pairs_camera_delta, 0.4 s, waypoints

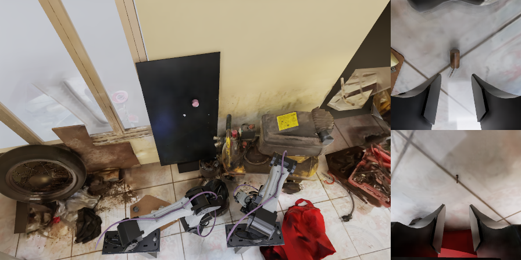R 321 468 1313, -13 46 88, 58 -69 44, 39. L -3 532 1303, 16 29 94, 89 38 -27, 49. Camera 1443, -2 -54 -84

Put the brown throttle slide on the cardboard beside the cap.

R: position x=+0 y=-1 z=+0 rotation rx=+0.4 ry=+0.0 rz=+0.0 grip=-1 | L: position x=-3 y=+10 z=+13 rotation rx=-0.4 ry=-0.8 rz=-0.7 grip=-1
